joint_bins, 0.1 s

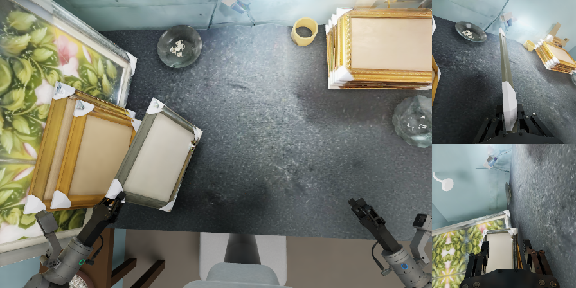R joints -65 36 20 -101 105 34 47, 231 -320 163, 83 55 -11, -12 -3 -99, 50. L joints 73 19 -54 -132 -68 27 -41, 242 335 261, 84 -42 -34, -21 -83 52, 20. Camera 298 4 880, 13 11 -99, 2 -99 -11

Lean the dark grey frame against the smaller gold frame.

128 128 128 128 128 128 128 178 124 122 127 129 136 130 124 0
